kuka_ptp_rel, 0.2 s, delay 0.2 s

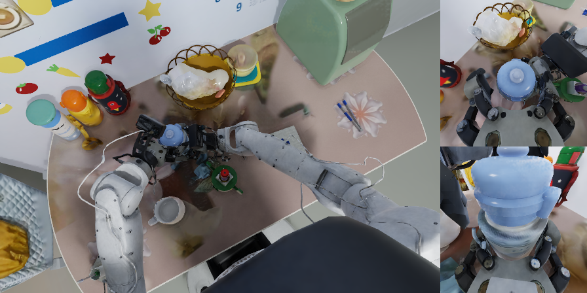R joints -62 -69 54 -62 -77 -36 -21, 492 -15 77, 50 86 -6, 87 -50 0, 102. L joints 62 -82 -65 -89 66 -35 -44, 494 -25 152, 43 -75 -50, -87 -50 0, 104. Camera 213 -20 914, 22 -14 -97, -54 -84 0

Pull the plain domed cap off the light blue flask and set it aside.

R: GRIP(62.0)
L: PTP_REL {A1 0.08, A2 -0.06, A3 0.11, A4 0.31, A5 0.53, A6 0.09, A7 0.53}
L: GRIP(63.8)
